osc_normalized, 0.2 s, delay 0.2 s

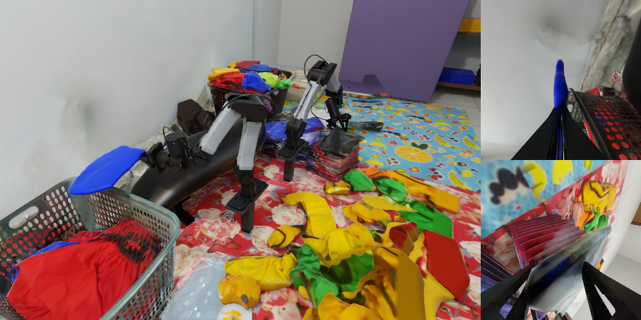R -159 -537 204, -55 27 -79, -75 24 61, 67. L 338 427 392, 97 22 -11, -9 -11 -99, 5. Camera -442 953 957, 45 -70 -56, -84 -54 0

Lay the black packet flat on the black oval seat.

[0.005, -0.001, 0.015, 0.004, 0.002, -0.003, -0.05, -0.005, 0.147, -0.005, -0.040, 0.008, 0.000, 1.00]
